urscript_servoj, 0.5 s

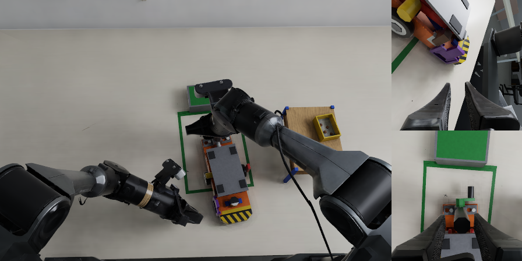R joints 40 109 -77 -9 50 33, 338 -59 107, 27 5 -96, 20 -98 0, 41. L joints -33 111 -32 88 -54 -90, 136 2 57, -25 -78 -58, -54 -39 75, 21. Camera 3 3 850, 41 -1 -91, -2 -100 0
servoj([0.6908, 1.9095, -1.3471, -0.1630, 0.8779, 0.5819]) # right
rq_move(150) # right
servoj([-0.5774, 1.9360, -0.5648, 1.5365, -0.9453, -1.5736]) # left
rq_move(201) # left

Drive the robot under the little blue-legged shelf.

servoj([0.6851, 1.9239, -1.3481, -0.1583, 0.8776, 0.5756]) # right
rq_move(255) # right
servoj([-0.5452, 1.9254, -0.5599, 1.5322, -0.9543, -1.5650]) # left
rq_move(204) # left
